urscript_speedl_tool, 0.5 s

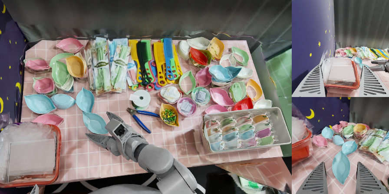R -83 870 231, -59 64 49, 64 0 77, 96. L -277 688 1, -11 38 92, 99 -1 12, 119. Camera 941, 9 92 37, 99 -10 0

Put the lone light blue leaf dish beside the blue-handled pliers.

speedl(in_tool([-0.031, -0.004, 0.090, -0.01, -0.16, 0.01]), a=5) # right
rq_move(47) # right
speedl(in_tool([0.000, 0.000, 0.000, 0.00, 0.00, 0.00]), a=5) # left
rq_move(2) # left
